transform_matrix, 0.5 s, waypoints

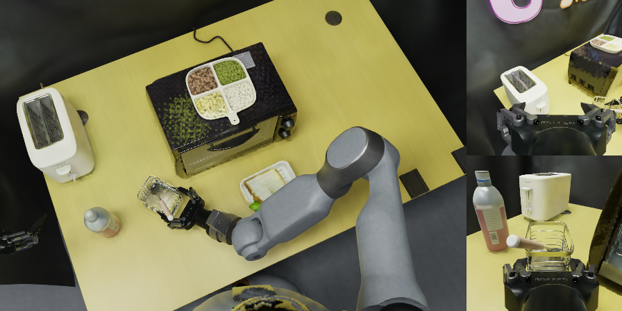R 357 206 54, 49 76 -42, 84 -54 0, 77. L 305 476 317, 77 -28 -57, -36 -93 -3, 102. Camera 84 35 1249, 31 -2 -95, -7 -100 0
right matrix: 0.228 0.842 0.489 0.357 0.357 -0.539 0.763 0.206 0.906 0.001 -0.423 0.054; gripper: 0.077
left matrix: 0.525 -0.361 0.771 0.305 -0.234 -0.932 -0.277 0.476 0.818 -0.035 -0.574 0.317; gripper: 0.102

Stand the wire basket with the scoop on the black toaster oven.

right matrix: 0.229 0.842 0.488 0.357 0.358 -0.539 0.762 0.206 0.905 0.000 -0.425 0.088; gripper: 0.036
